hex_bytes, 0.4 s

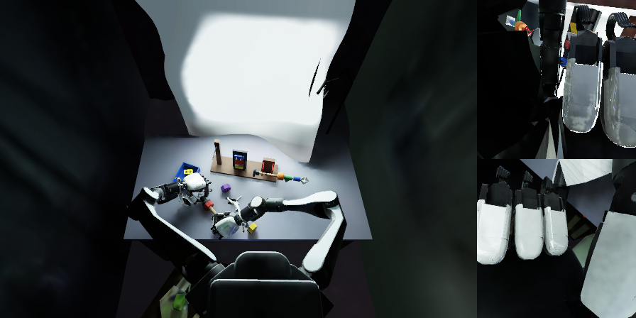R -84 1221 394, -14 98 15, 74 0 67, 45, tips 42 111 74, 46 40 80, 22 79 11, 36 77 -2, 48 77 -19. L -173 1223 501, 47 78 -43, 70 -4 71, 24, tips 20 -98 80, 21 -47 81, 16 -73 18, 32 -72 8, 49 -71 -4. Camera 1248, 0 86 51, 100 0 0

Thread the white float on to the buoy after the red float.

7FA7FA8018037FA7FFB8E8008008008008008008008008008008008008008008008037FF7FC800800800E48800800800800800800800800800800800800800800800
